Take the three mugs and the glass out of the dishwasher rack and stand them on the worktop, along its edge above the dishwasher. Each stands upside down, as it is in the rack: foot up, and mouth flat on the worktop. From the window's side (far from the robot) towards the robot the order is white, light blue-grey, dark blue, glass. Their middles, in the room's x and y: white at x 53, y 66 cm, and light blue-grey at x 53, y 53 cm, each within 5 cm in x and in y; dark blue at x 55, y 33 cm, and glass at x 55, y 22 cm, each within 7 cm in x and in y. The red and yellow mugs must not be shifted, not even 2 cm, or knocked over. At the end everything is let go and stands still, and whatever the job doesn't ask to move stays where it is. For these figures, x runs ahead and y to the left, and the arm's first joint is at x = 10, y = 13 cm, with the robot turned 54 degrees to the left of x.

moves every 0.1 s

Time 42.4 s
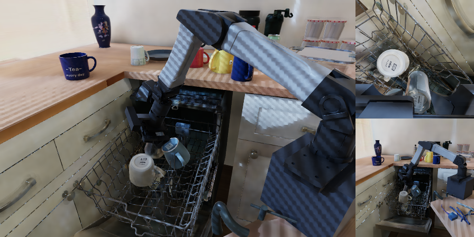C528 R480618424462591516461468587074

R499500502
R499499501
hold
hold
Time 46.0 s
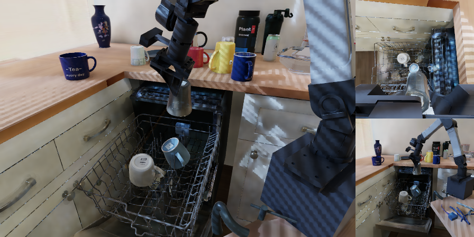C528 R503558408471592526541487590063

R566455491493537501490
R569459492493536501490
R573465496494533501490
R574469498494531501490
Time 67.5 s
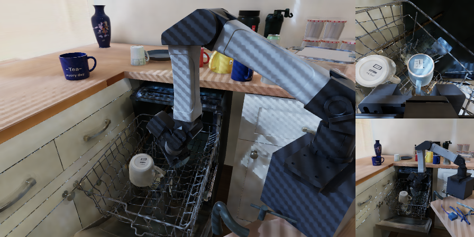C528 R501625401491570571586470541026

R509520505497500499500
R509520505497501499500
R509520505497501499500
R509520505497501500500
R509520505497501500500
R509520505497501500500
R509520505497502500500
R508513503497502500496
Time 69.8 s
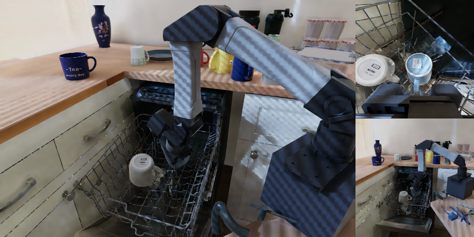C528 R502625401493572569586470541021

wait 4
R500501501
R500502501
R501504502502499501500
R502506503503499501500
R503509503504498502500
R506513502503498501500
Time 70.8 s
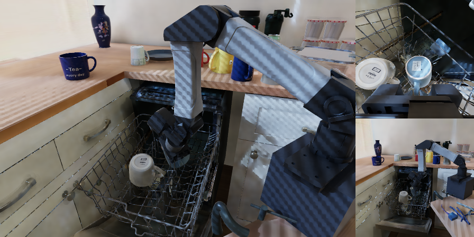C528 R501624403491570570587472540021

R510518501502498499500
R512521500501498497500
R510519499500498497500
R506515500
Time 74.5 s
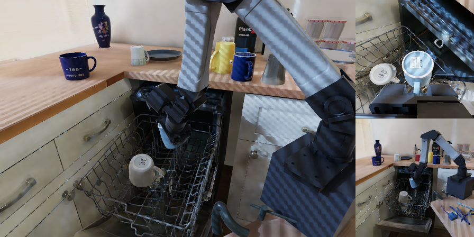C528 R501605402491570570586470541011

R490407504506504512490
R494404508505504514490
R498404513505505515490
R505409523504505515490
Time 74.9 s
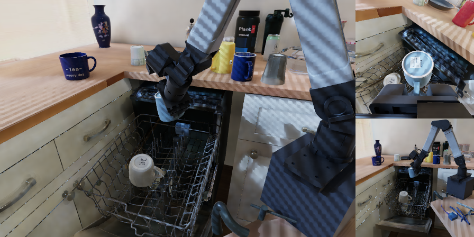C528 R498579403484567573590479539011

R514414534504506515490
R520425545504505514490
R518430554505503514490
R510436557507501514490
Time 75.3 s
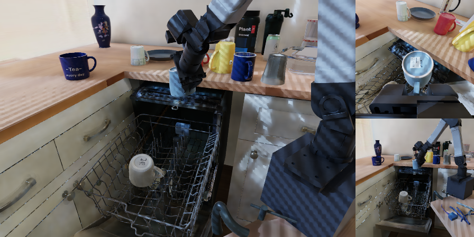C528 R508561417484566574595490529011

R504439557509499515490
R498444550510497514490
R496449544510496512490
R492456534509496510490
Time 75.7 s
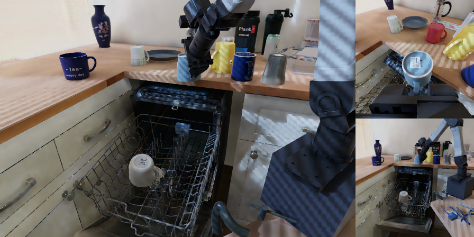C528 R513555429481564575597498526011

R490462526509496508490
R489468518508496506490
R489473513507497505490
R489473513508497504490
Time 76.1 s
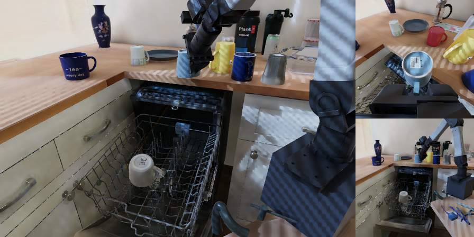C528 R513552432478563575596501528011

R490473514508498504490
R490472514509499505490
R490471514509499505490
R491473514508499505490
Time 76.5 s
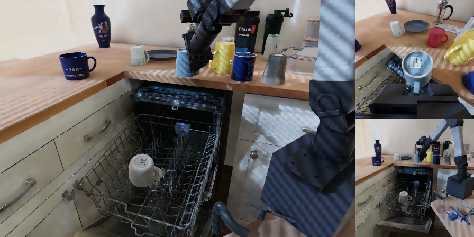C528 R512551433477562575596501529011

R492476512507499504490
R494481509506500504490
R497486505505500503490
R499491502503500502490
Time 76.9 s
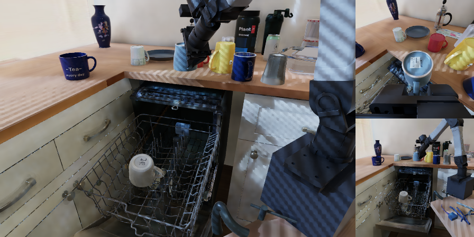C528 R510547436475558577595502530011

R500493501
R501494499
R501495499
R501496499
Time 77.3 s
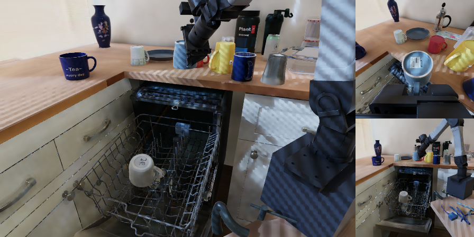C528 R510546436474557578595503530011

hold
R501503498
R501504498
R501504498
R501504498
R501504498
R501504498
R501504498
R501504498
R501504498
R503506504
R505508509
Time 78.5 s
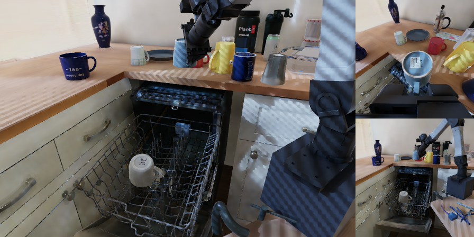C528 R510545437474556579595503530011

R509514524498500500490
R512520538
R511527548498499501490
R508528550
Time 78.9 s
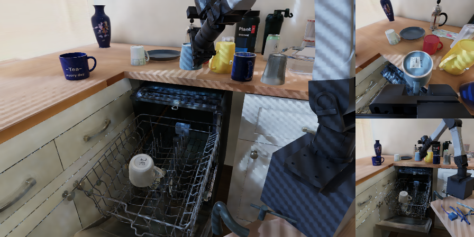C528 R517550446477558578596504526011

R501528536500497502490
R493527525502496503490
R489522515502496502490
R487517511503496502490
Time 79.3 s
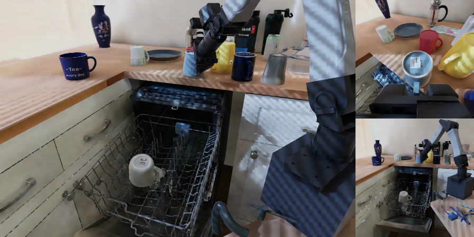C528 R520558452476559577596505526011

R490512508502497502490
R491507507502498501490
R492508506
R493510504
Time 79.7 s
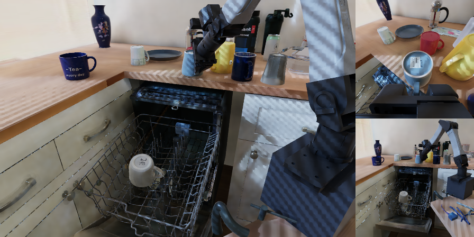C528 R519558454475557578596505527011

R494511503
R494511504
R494509503
R494504502
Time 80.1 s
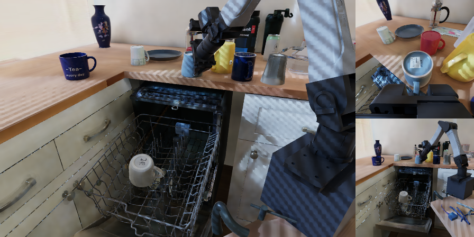C528 R518559455474556578596505527011

R496504499
R497504498
R498504497
R498504497
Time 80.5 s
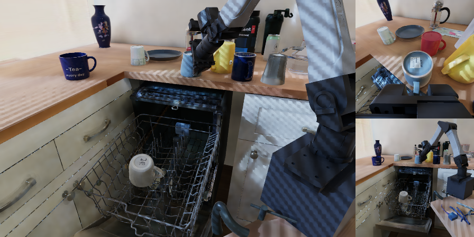C528 R517559455474556579596505528011

R499504496
R500504497
R500504497
R500503497
R501503497
R501503497
R501503497
R501503497
R501503497
R501503497
R501503497
R501503497
R501503497
R501503498499500500523
R501503498499500500523
R501500495499500500522
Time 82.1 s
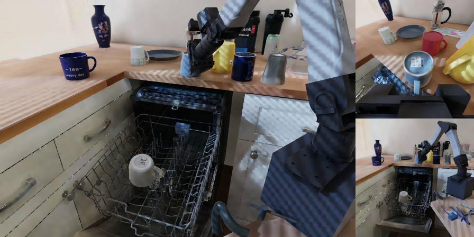C528 R516559455473556578596506529034

R503497494
R505487487
R508478481
R510466473
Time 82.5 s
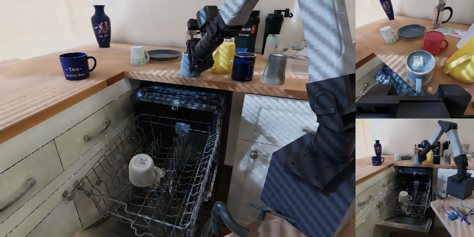C528 R516557453472557578595506530034

R512457468
R510462465499499498500
R509473462497496495500
R505494457493491489508
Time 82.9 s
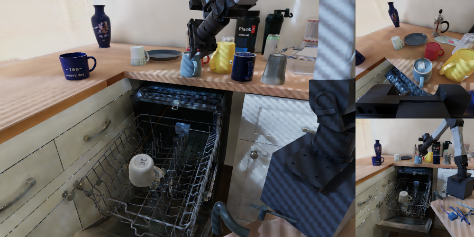C528 R515542446469553579594505534036

R502509452491485485508
R498518444489479480511
R496519439489474478506
R494520437490471476511
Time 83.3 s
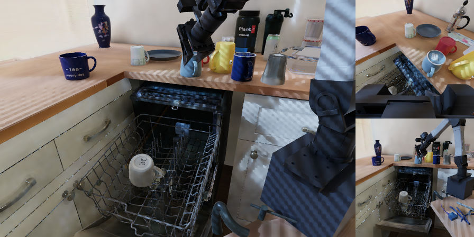C528 R511544434463563569587496550050

R493522436491469476506
R492533438491470476508
R492543440491471476500
R491555446492473478505
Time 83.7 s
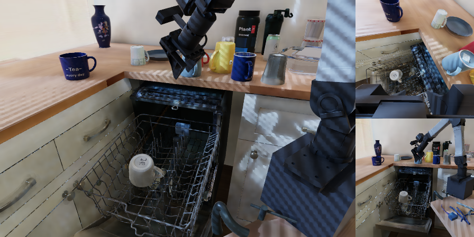C528 R502550415457575550561484577059

R490566452492475478500
R490581458492478479500
R489584463493480481500
R487581469495481484500
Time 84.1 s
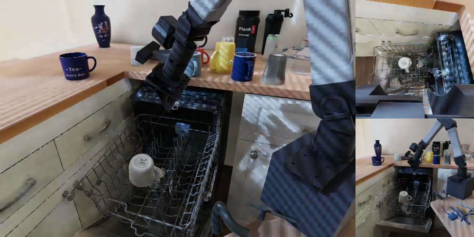C528 R496573400464588531536483592061

R482576475498482487500
R480570486500485491500
R477563496502488495500
R478553509504493500500
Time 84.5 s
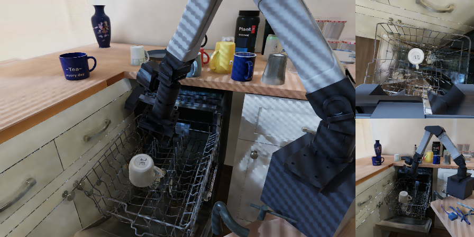C528 R492598391473594519518486597061

R482548515505496502500
R487540517505498503500
R491534516505499504500
R493523514505500504500
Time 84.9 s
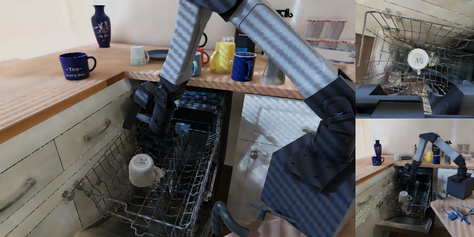C528 R489612393472594519515485598061

R494515513504500503500
R495507512504500503500
R496503512504501503500
R499501510503501502500
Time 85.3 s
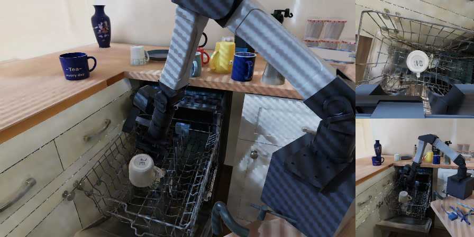C528 R487614394470593520515483598061

R501502508
R503503507
R502502507
R502502506
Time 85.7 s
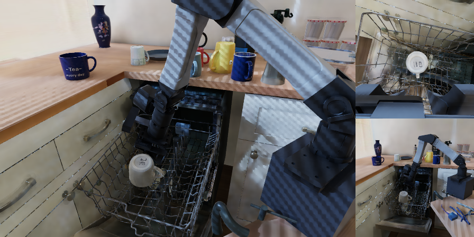C528 R487614394469593521515483597061

R503502504
R504502504
R504501503
R503501502
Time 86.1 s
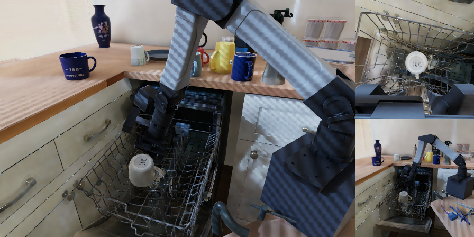C528 R487615395469593522515482597061

R502501501
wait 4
R501502500
R500503501
R499509502
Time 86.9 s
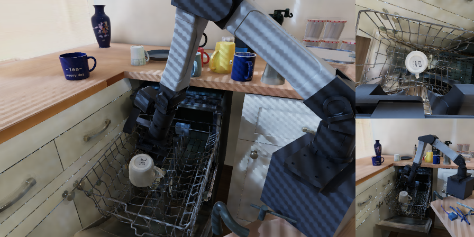C528 R487615395469593521515483597061

R497513503
R494518506
R493520507502501501500
R492520509
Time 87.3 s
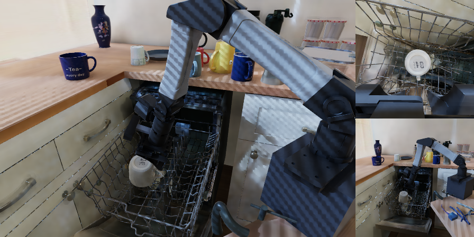C528 R487623395470593521515483597061

R492518509
R492515509
R492513509
R493511509
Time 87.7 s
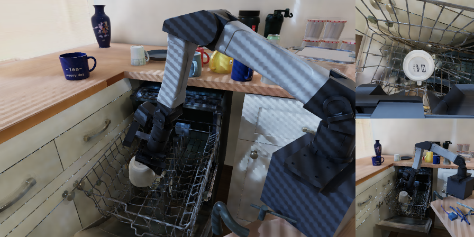C528 R485629397470593521515483597061

R494511509
R495510508
R495509507
R496508506
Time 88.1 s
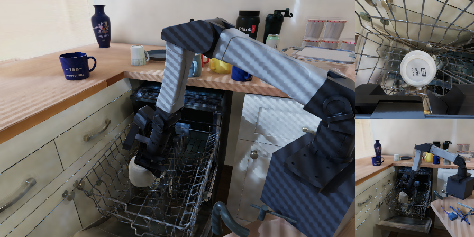C528 R484633398470593521515483597061

R496507506
R497505506
R497504505
R497501505
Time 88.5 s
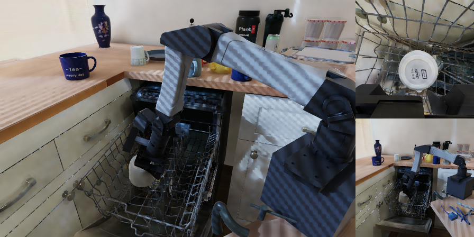C528 R484635398470593521515483597061

R497500504
R497498504
R497498504
R498499504
R498499504
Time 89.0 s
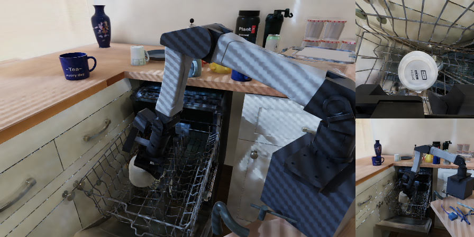C528 R484635399470593522515482597061

R499499503
R499499502
hold
hold
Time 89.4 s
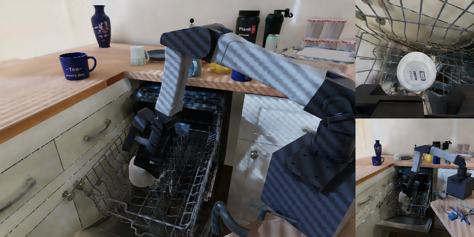C528 R483635400469592523516481597061

hold
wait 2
R500500499500500499460
R501501499500500499460
R501501499500500499460
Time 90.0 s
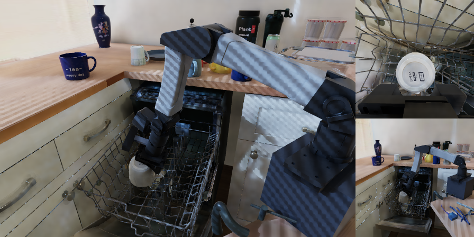C528 R483635400469592523516481597019

R501501498500500499474
R501501498500501500488
R501501498500502500488
R501501496500504500488
R501501495501507500490
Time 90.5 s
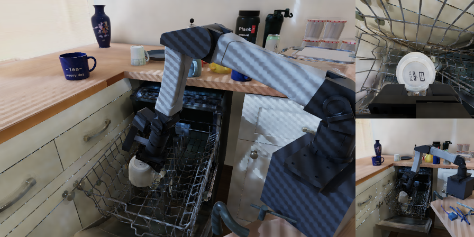C528 R483635400469592523516481597012

R501501494501511501490
R501501493502514501490
R500501491502516502490
R500501491502517502490
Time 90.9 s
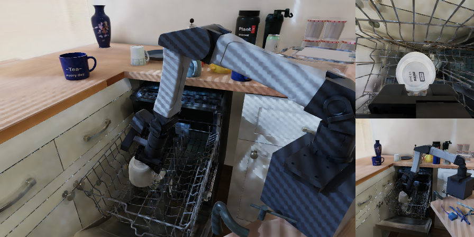C528 R483635399472592526525481595012

R499501491501518503490
R499501491500519504490
R497501490499520505490
R497501489498521506490
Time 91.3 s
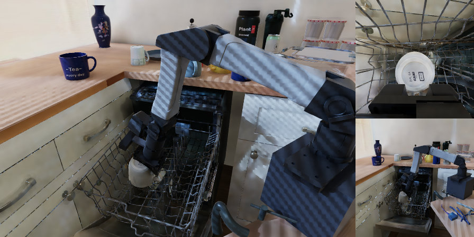C528 R482635396474592531540481590012

R497501489497521505490
R497501490497521505490
R496501490498521505490
R495501489498521504490
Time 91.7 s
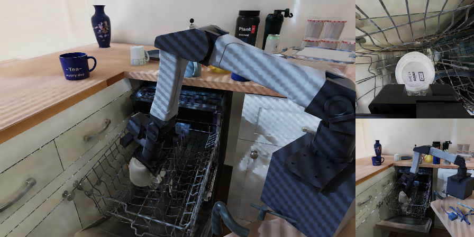C528 R481636395477591535557484581012

R493501487497521504490
R491501486497521504490
R491501486497521504490
R491500486497522504490
